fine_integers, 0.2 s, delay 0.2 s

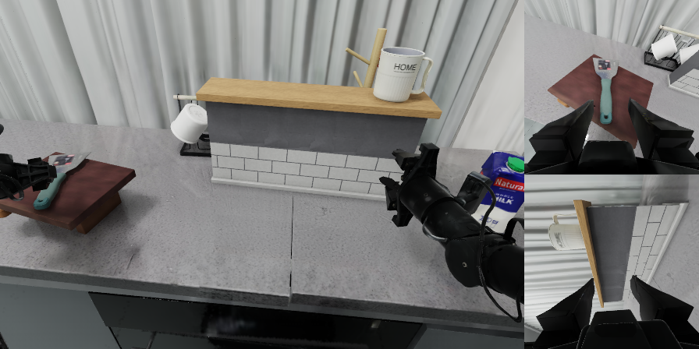R 381 -201 201, 96 27 -2, -2 0 -100, 60. L 281 460 178, 77 17 -61, 31 -94 12, 55. Camera -103 -1 503, 81 8 -58, 11 -99 2
38074,-20149,20129,-13358,10213,-9937,6016,28065,46027,17812,-27438,-5161,-13753,5493

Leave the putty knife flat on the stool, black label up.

38073,-20150,20124,-13362,10198,-9938,6010,27621,46293,18950,-27134,-5345,-13899,5540
